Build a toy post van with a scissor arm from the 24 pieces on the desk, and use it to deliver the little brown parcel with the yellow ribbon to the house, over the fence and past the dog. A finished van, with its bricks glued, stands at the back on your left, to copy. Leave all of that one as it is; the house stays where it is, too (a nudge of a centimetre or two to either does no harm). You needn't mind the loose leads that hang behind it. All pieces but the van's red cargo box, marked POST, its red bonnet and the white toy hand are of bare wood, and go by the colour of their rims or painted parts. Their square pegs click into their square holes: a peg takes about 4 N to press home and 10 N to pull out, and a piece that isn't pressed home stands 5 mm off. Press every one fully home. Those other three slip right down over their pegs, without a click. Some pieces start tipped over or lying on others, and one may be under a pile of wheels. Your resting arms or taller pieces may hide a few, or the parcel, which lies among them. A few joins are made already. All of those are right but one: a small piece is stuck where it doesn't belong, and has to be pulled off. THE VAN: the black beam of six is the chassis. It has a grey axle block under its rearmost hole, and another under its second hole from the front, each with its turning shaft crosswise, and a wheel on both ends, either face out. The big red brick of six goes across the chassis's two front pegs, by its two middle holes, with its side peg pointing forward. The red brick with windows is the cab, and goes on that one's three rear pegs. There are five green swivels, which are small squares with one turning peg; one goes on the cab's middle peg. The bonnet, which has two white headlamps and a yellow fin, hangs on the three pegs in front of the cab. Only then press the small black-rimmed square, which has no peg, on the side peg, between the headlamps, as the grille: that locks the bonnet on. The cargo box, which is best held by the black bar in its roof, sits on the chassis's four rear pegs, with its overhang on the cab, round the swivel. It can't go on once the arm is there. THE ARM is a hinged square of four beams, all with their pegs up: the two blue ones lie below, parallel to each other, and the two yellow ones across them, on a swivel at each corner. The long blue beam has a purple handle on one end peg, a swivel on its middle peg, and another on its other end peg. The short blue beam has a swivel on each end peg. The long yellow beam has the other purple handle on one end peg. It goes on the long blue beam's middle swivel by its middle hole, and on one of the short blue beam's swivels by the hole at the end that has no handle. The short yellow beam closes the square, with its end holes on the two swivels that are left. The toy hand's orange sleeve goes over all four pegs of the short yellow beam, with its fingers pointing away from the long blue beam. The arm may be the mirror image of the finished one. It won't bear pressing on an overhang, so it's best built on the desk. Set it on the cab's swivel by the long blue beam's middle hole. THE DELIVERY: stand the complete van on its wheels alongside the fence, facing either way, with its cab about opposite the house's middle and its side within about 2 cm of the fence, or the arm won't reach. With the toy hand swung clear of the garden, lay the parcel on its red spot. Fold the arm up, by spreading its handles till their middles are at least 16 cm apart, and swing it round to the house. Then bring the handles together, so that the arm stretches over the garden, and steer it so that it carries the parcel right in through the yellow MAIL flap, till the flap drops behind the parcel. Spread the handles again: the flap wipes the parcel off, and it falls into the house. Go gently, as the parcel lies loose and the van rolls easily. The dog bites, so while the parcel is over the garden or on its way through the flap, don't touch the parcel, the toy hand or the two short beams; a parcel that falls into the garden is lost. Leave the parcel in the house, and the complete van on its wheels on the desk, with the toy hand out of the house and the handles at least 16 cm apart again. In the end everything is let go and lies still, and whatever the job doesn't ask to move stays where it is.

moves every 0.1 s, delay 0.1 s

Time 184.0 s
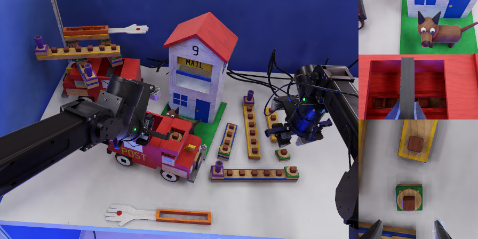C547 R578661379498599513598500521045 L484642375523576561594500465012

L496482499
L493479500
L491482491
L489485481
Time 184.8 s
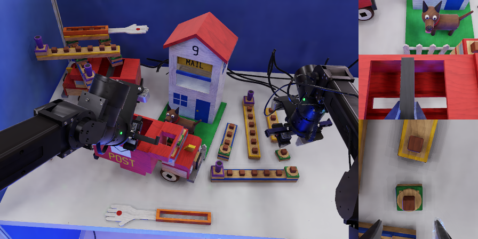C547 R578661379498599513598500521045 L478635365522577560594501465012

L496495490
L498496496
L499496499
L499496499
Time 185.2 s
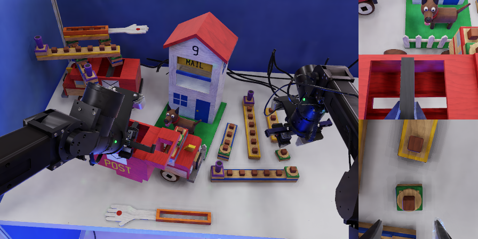C547 R578661379498599513598500521045 L477635361522577561594501465012

L499495499
L499495499
L500497499
hold
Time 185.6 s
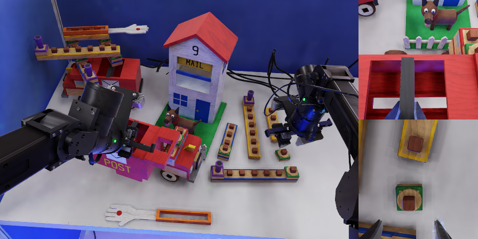C547 R578661379498599513598500521045 L477634361522576561594501466012

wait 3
L502499506
L505499513
L509499522
L511502526
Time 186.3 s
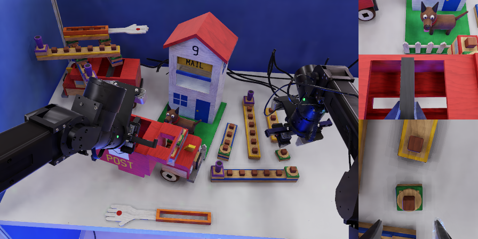C547 R578661379498599513598500521045 L479633364522575562594501466012

L511503526
L511503526
L507506516
L504508507
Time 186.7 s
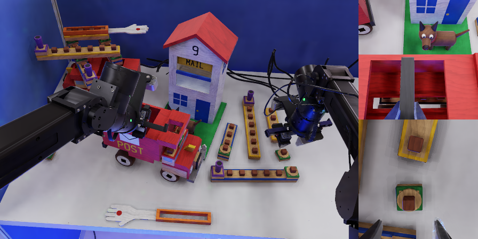C547 R578661379498599513598500521045 L483633373522576562594501466012

L503510502
L503510502
L503510501
L504511500
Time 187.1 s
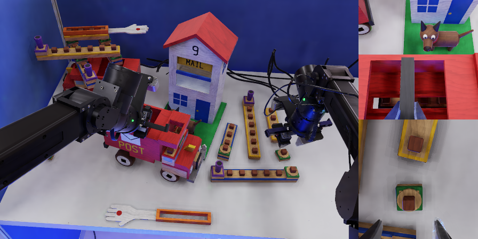C547 R578661379498599513598500521045 L483636375521576561594501466012

L504510501
L503509501
L502506501
L501504501
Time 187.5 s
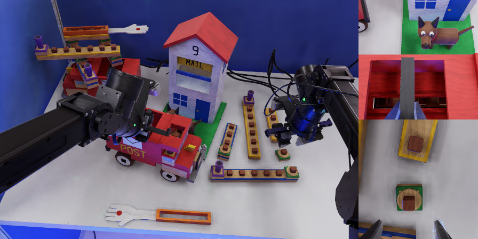C547 R578661379498599513598500521045 L484638374522576561594501466012

L501503502
L501503502
L501503502
L501503501
L501502501
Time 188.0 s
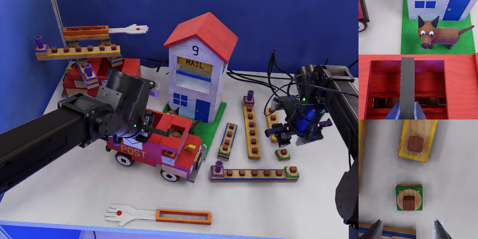C547 R578661379498599513598500521045 L484639374522576561594501466012

hold
hold
hold
hold
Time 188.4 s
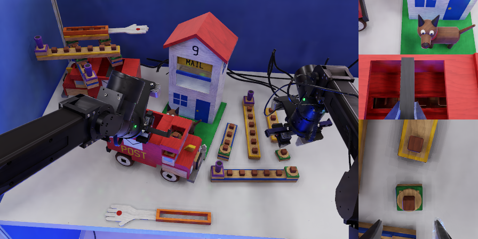C547 R578661379498599513598500521045 L484640374522576561594501466012

hold
L500502500
L500504500
L500507500
L499509500
L499510500
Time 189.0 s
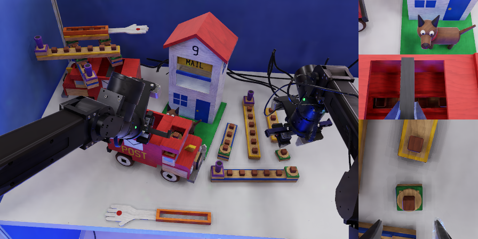C547 R578661379498599513598500521045 L484641375522576561594501466012

L500510500
L500509500
L499508500
L499506500
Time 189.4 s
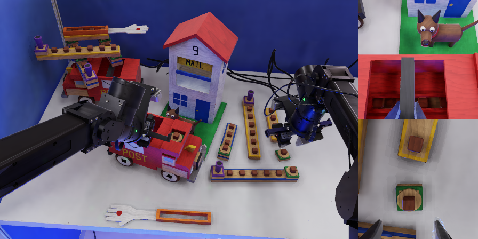C547 R578661379498599513598500521045 L484643375522576561594501465012

L499503500
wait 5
L497500501
L494500502
L492500502
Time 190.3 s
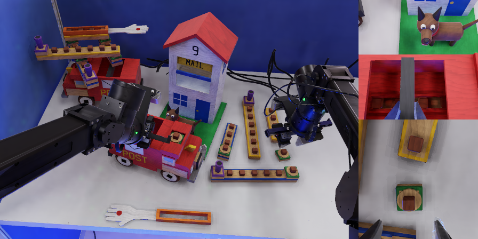C547 R578661379498599513598500521045 L484644375522576561594500465012

L491500503
L493500501
L496500500
hold
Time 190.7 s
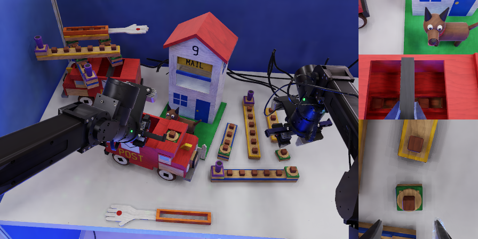C547 R578661379498599513598500521045 L482645376522576561594501465012

hold
hold
L500500499499501501514
L500500499499501501514
L499500498499500500512
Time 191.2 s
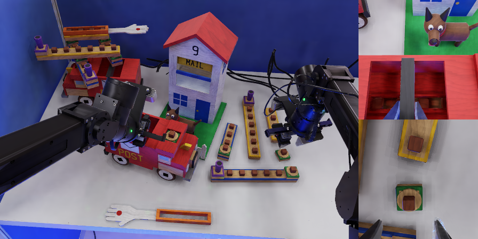C547 R578661379498599513598500521045 L482644376522576562594501465018

L499502497
L499502498
L499502498
L500501499
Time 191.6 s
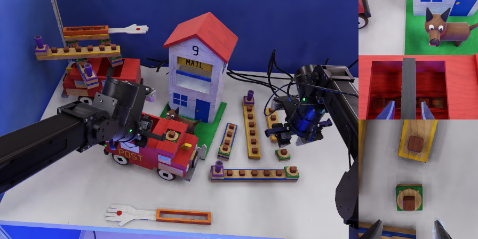C547 R578661379498599513598500521045 L481644376522576561594501465025

L498494494
L496488489
L494479484
L492474480
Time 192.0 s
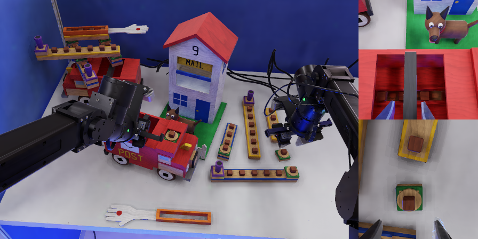C547 R578661379498599513598500521045 L480641373522576561594501465025

L490473484498497500500
L489474491496493499500
L471489496489475497500
L454502497484459495500
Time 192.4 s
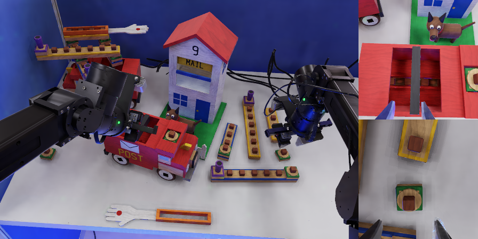C547 R578661379498599513598500521045 L476630369519578560596498472025

L438512494482446496500
L431517489483440497500
L429512483488437500510
L429507480493435503510
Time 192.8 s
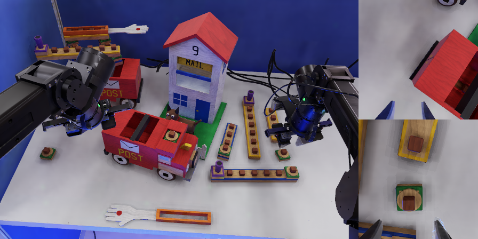C547 R578661379498599513598500521045 L455632367488588546593494536027

L432506481498437507511
L434507483502439510507
L448517496504450512508
L461526507505461512505
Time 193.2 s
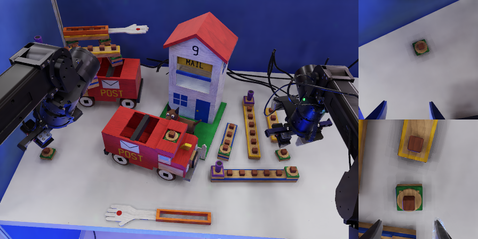C547 R578661379498599513598500521045 L431633364454586522542499591040

R499508501 L482544520502478509500
R499516502 L496556527500489506500
R499524504 L501558526499496503500
R499528506 L500555522499499503500
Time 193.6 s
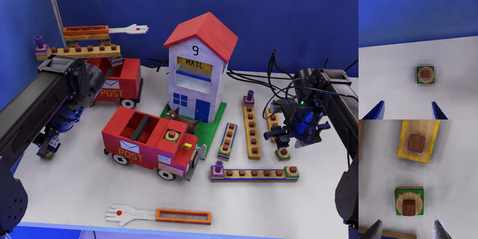C547 R578665379498599513598500521045 L425651372442581510516500599043

R499523505 L495536515
R499516505 L491523508
R499507504501500500460 L491510503
R500503502500500500460 L494504500
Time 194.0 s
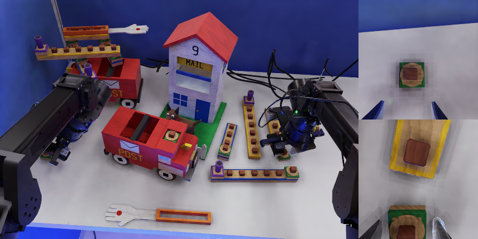C547 R577672380498599513598500521038 L425664377442581510515499599043

R500501500500500500469 L497502498498500502500
R500501500500500500471 L498502497498500502500
R500501500500500500471 L498502497498500502500
R500501500500500500471 L498502497498500502500
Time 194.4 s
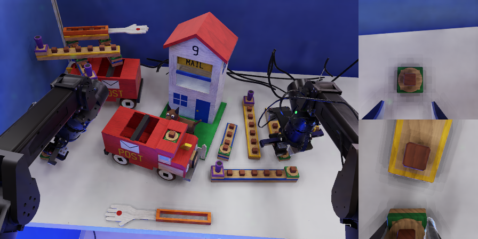C547 R577673380498599513598500521030 L424664378442581510515498599043

L498502497498500502500
L499501498
hold
hold
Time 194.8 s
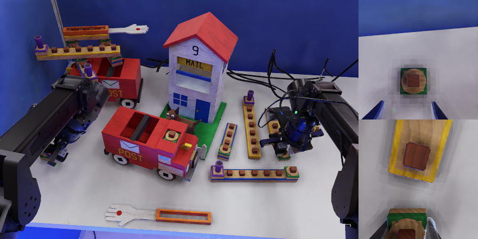C547 R577673380498599513598500521030 L423665377441580509515500599043

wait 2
R500492500
R500483500
R494474496499491500490
R488471492499483499490
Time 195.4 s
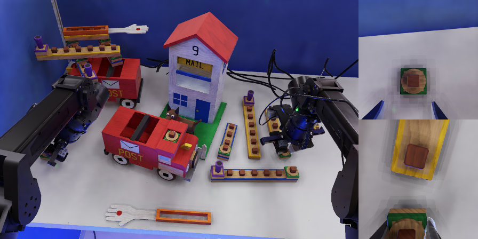C547 R577670380498599513598500522030 L423665377441580509515501599043

R475477483498463499490
R465480478499446498490
R461485474500436499490
R461489472500432500490
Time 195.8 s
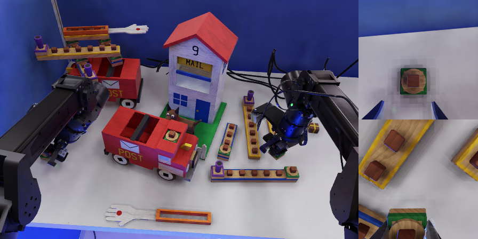C547 R568663374494599508576500565030 L423665377441580509515501599043

R466491473501437501490
R471493474502442501490
R481498483502461502490
R489503492502477502490
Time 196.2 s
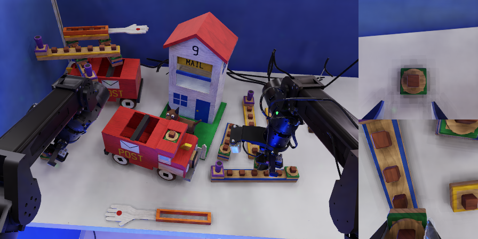C547 R556662364489599501513501599030 L423665377441580509515500599043

R496501497501490501490
R499497499501496501490
R499494500
R499494500
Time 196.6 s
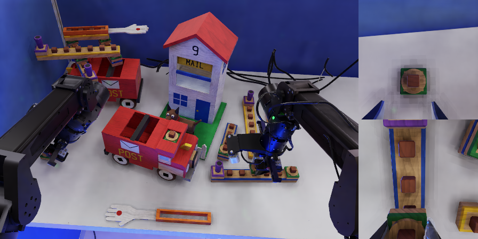C547 R554664363488599500499500600030 L423665377441580509515500599043

R499494500
R499494500
R500495499
R500497499
hold
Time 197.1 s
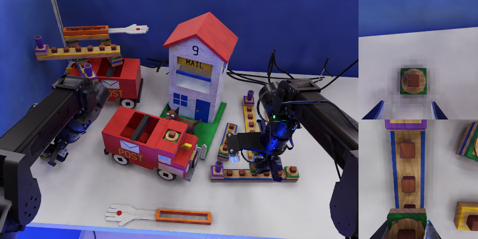C547 R554663363487599500498499600030 L423665377441580509515500599043

hold
hold
R501505500
R501509499
R501507500
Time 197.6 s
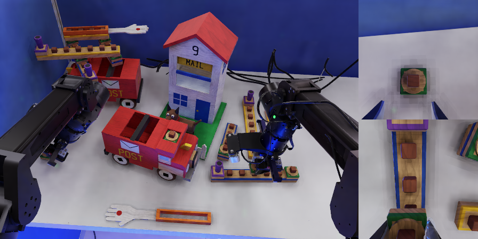C547 R554664362487599500498500600030 L423665377441580509515500599043

R500503501
R500501502
hold
hold
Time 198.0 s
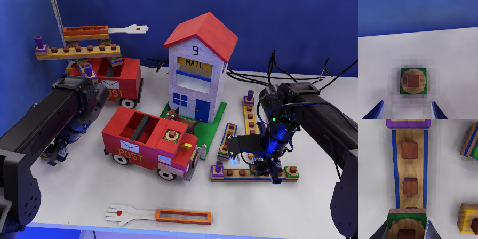C547 R554665362487599500498500600030 L423665377441580509515500599043

R500503501
R500506501
R500507501
R500507502
R500506501
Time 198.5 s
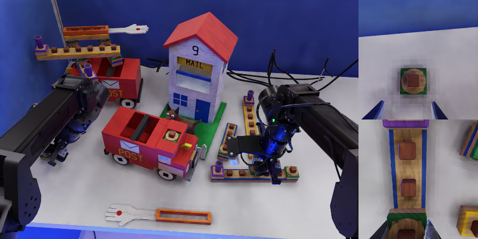C547 R554666363487599501498499600030 L423665377441580509515500599043

R500505500
R500504500
R500504500
R500504500
R500504500
R500503500
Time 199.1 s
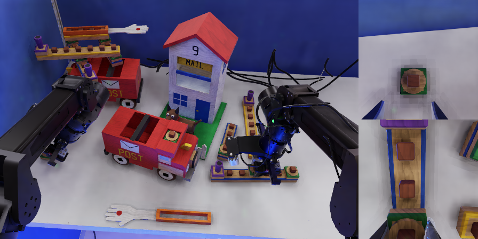C547 R554667363487599501498499600030 L423665377441580509515500599043

hold
hold
R501504499
R502507497499500499490
R503510496498500498490
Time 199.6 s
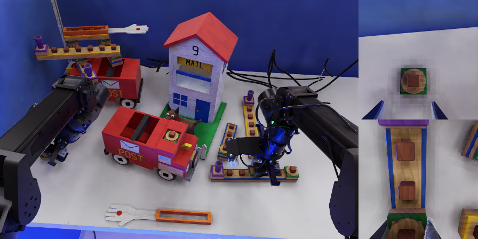C547 R554668363486599501498499600030 L423665377441580509515500599043

R504512494497500497490
R505513493496500497490
R506514492495500497490
R505514492496500497490
